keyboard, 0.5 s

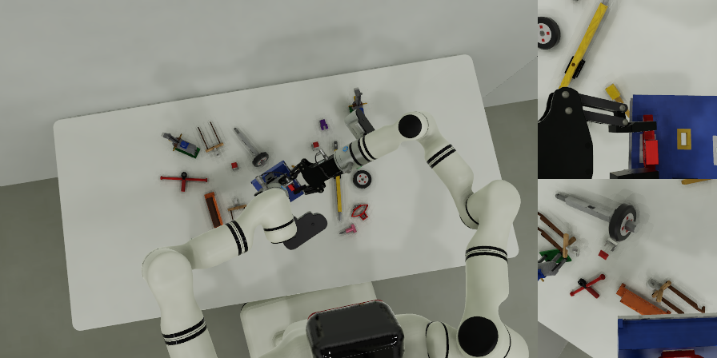R 54 1174 179, -73 62 -28, 59 39 -70, 29. L 0 1165 180, -2 93 35, -83 18 -53, 22. Camera 1385, -1 99 16, 100 1 0

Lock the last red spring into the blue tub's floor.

R> d19 r19 w7 L> a1 x22
